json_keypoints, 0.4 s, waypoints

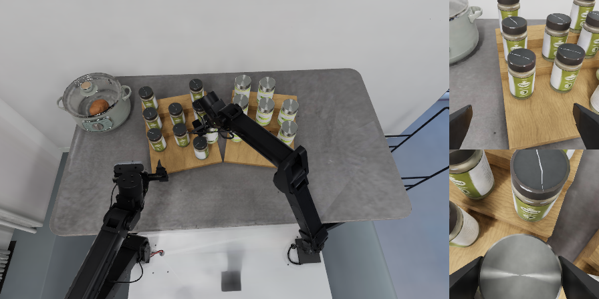R 452 48 148, 48 27 -84, 50 -86 0, 65. L 271 262 189, 89 -1 -45, -1 -100 1, 88. Camera -97 15 976, 46 -3 -89, -6 -100 0
{"right": {"points": [395.1, 15.2, 248.4, 430.7, 84.9, 148.0, 473.6, 11.2, 148.2]}, "left": {"points": [163.6, 263.2, 242.2, 270.6, 208.2, 189.0, 271.3, 315.9, 188.2]}}

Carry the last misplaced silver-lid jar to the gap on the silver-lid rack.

{"right": {"points": [341.6, -12.4, 250.8, 406.5, 12.5, 150.5, 408.3, -31.8, 150.4]}, "left": {"points": [163.7, 263.1, 242.3, 270.6, 207.9, 188.9, 271.3, 316.1, 188.1]}}
